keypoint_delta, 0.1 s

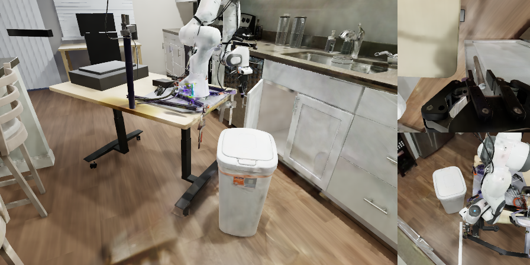R 333 558 1575, 9 99 -5, 47 0 88, 30. Camera 314, 0 49 87, 100 0 0

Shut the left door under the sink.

R504501498503500504498500496
